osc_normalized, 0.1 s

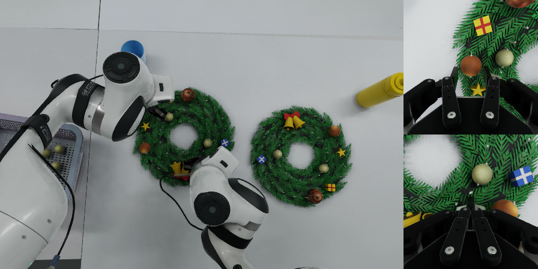R 486 -14 32, 35 4 -94, 8 -100 -2, 0. L 635 159 56, 1 2 -100, -60 -80 -2, 44. Camera 435 1 867, 15 -1 -99, 2 -100 1

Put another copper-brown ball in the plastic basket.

[0.000, 0.000, 0.000, 0.000, 0.000, 0.000, 0.99, -0.001, 0.001, -0.004, -0.001, 0.001, -0.005, 0.01]
